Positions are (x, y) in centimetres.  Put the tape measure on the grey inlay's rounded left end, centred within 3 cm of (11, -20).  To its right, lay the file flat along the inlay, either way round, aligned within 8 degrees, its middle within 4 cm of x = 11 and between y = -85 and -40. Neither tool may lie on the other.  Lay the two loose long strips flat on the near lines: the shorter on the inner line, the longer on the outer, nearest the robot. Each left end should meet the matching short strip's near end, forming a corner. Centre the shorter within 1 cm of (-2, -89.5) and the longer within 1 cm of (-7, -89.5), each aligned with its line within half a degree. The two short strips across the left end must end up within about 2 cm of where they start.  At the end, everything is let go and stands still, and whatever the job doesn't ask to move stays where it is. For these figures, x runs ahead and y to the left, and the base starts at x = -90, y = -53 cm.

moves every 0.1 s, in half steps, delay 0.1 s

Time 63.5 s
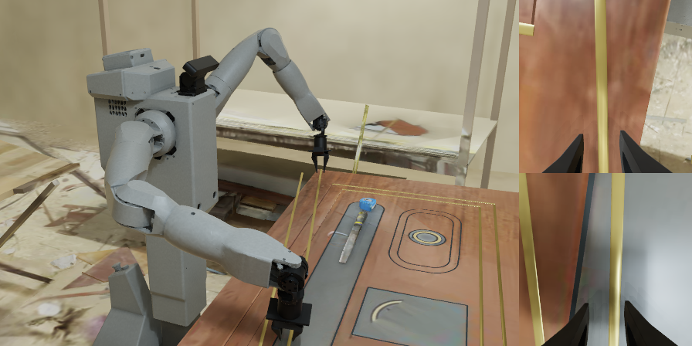C520 R515716538497597524598508483028e420646571 L567714833501595469402507518028e504574839 E500538

R498516501e499518503 L496516502
R501516502e499518503 L498516501
R499518503 L498516501
R496514502 L499512503
R496512502 L499508503
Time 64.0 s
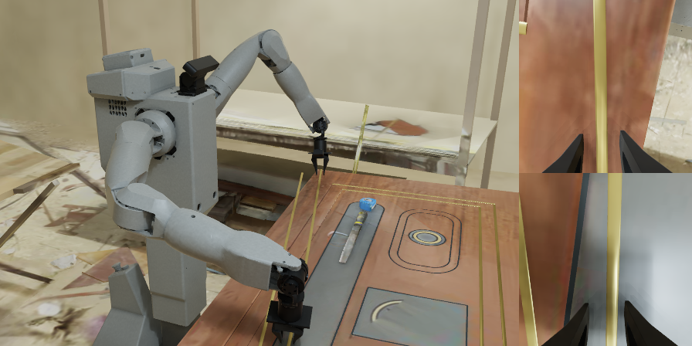C520 R516718538497597524598507483028e421647571 L567717833500595469402506518028e505576839 E500538

R496514502499500503484 L501504502500500500480
R496514502499500503484 L501504502500500500480
R494512502499500503491 L501504502500500500491
R498512501 L498504501
R498512501 L498504501
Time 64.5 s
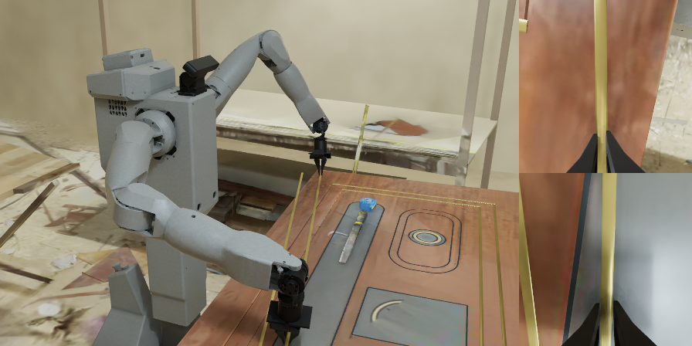C520 R515718538497597524598508483011e421647571 L567717833501595469402507518007e505576839 E500538

R498512501 L498504501
R498512501
R497512499
R498512501
R498512501
R498512501
R498512501
R498512501
R497512499
R497512499
R496512502
R498512501
R497512499
R498488501 L500480500
R498464501 L500454500
R498454501500500500517 L498448501500500500522
R501448497499502498517 L510448494501502497523
R506458493499502498511 L515470489500502494513
